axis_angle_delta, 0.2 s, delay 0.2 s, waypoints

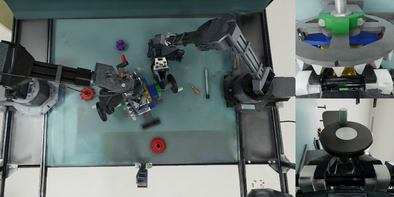R 5 -84 90, -98 -12 14, 14 2 99, 25. L -35 7 99, 4 -13 -99, 93 36 -1, 30. Camera -161 -10 797, 16 -2 -99, -2 -100 2

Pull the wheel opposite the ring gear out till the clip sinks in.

right position: 0.1 0.0 0.0; rotation: -0.30 -0.39 0.87 0.4; gripper: 2.6
left position: 0.0 -0.1 0.5; rotation: 0.75 -0.46 -0.47 0.2; gripper: 2.9
